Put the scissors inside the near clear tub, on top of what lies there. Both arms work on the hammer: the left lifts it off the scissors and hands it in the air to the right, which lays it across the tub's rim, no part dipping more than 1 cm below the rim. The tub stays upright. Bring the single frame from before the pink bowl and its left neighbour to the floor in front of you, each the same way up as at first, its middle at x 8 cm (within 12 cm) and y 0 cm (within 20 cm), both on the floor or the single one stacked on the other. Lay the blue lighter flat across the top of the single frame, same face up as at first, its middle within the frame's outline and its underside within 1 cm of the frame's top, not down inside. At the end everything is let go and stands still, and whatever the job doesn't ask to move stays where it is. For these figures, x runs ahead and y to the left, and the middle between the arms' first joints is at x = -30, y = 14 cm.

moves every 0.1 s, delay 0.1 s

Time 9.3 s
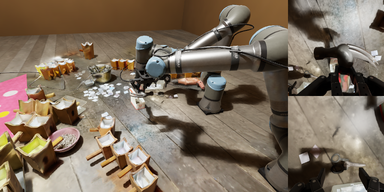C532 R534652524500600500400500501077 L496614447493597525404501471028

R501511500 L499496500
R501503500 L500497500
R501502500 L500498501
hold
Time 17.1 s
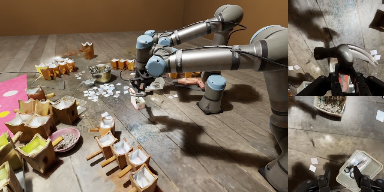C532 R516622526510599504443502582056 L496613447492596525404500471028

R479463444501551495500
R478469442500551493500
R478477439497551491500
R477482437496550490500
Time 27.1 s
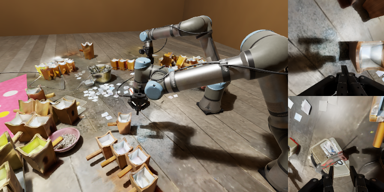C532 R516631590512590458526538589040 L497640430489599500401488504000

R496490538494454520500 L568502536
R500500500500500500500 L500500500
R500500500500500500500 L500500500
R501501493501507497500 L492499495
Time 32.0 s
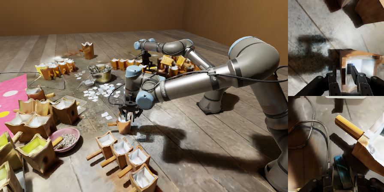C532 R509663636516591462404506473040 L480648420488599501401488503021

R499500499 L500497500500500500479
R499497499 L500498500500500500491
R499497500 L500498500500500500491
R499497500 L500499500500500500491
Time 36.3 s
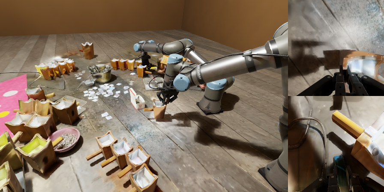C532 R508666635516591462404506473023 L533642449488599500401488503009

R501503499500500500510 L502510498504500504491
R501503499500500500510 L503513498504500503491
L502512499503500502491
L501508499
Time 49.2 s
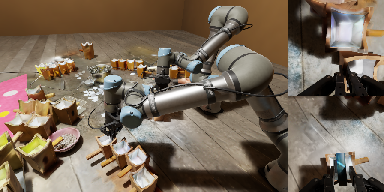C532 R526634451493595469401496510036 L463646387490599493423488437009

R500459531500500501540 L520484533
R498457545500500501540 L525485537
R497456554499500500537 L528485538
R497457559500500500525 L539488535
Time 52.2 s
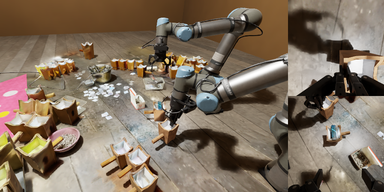C532 R524602488493595468401496510087 L540646408490599493423488437009

L500506500
L500503500
hold
L500501500500500500529
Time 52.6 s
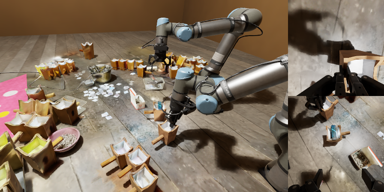C532 R524602488493595468401496510087 L540648408490599493423488437009

L500500500500500500529
L500500500500500500529
L500500500500500500518
L500500500500500500505
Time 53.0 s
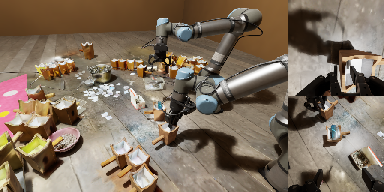C532 R524602488493595468401496510087 L540648408490599493423488437038

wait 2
L500495500
L501489501
L503475500
L504464500
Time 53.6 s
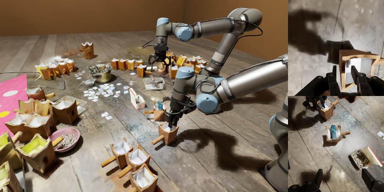C532 R524602488493595468401496510087 L541644408490599493423488437038

L509454490500500500540
L513451482500500500540
L518452471500500500540
L519454468500500500536
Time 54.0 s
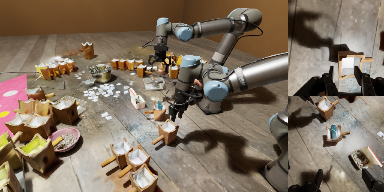C532 R524602488493595468401496510087 L545628403490599493423488437064

L517465471500500500523
L514473477500500500510
L508486487
L504492493
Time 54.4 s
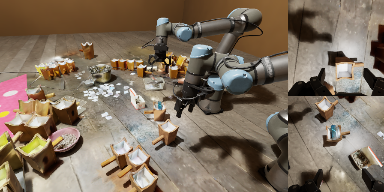C532 R524602488493595468401496510087 L550617394490599493423488437087

L501498499
hold
hold
hold
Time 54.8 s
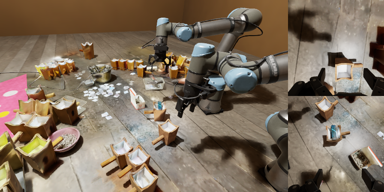C532 R524602488493595468401496510087 L551617393491599493423488437087

hold
hold
hold
hold
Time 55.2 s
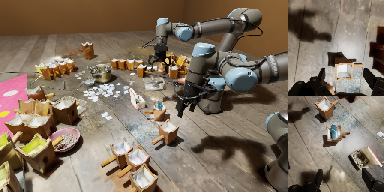C532 R524602488493595468401496510087 L551616393490599493423488437087

hold
hold
hold
hold
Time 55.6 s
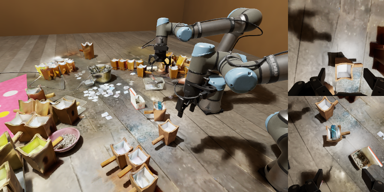C532 R524602488493595468401496510087 L551616393490599493423488437087

hold
hold
hold
hold
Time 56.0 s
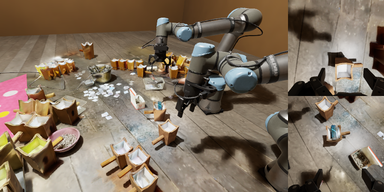C532 R524602488493595468401496510087 L551616393490599493423488437087

done
